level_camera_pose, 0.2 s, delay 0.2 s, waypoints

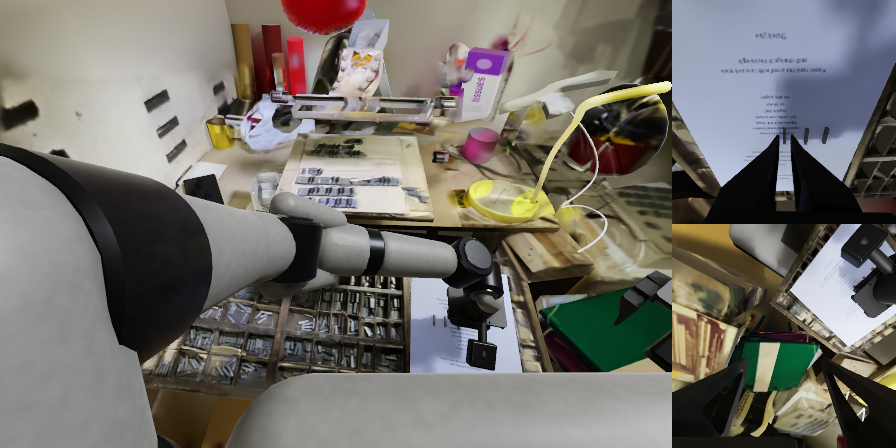R 425 400 157, 1 100 0, -49 0 87, 89. L 261 600 292, -1 99 14, -98 -4 18, 13. Base. Camera 522, 0 72 69, 100 0 0
R606600289501600500451500587089 L565650323499599514402496518013 B500500500

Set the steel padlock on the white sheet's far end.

L565645320499599514402497519014
